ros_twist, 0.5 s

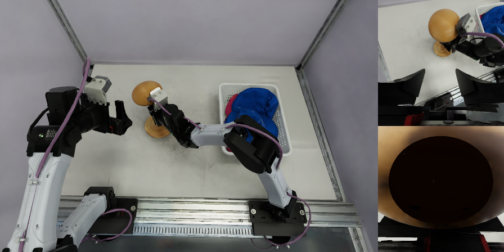R 376 171 118, 74 64 -21, 66 -75 4, 23. L 240 252 266, 74 -35 -58, -32 -94 15, 88. Camera -116 13 846, 50 1 -87, 2 -100 0

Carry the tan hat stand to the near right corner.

right_twist: {linear: {x: 0.002, y: -0.018, z: 0.016}, angular: {x: 0.01, y: -0.01, z: -0.05}}
right_gripper: {position: 0.000}
left_twist: {linear: {x: 0.000, y: 0.000, z: 0.000}, angular: {x: 0.00, y: 0.00, z: 0.00}}
left_gripper: {position: 0.088}
